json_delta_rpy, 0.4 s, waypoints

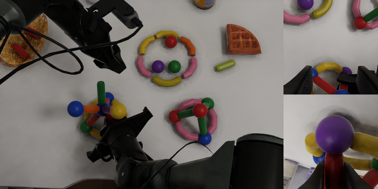R 222 81 49, 68 30 -67, -58 77 -25, 17. L 316 72 172, -13 -45 -89, -79 -50 36, 45. Camera -2 4 805, 36 1 -93, 2 -100 -1

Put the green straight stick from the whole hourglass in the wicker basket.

{"right": {"position": {"x": -2.3, "y": 1.2, "z": 0.0}, "rotation": {"roll": 0.0, "pitch": 0.1, "yaw": 0.4}, "grip": 0.05}, "left": {"position": {"x": -43.8, "y": 47.6, "z": 6.2}, "rotation": {"roll": 5.8, "pitch": 4.7, "yaw": 16.2}, "grip": 0.46}}
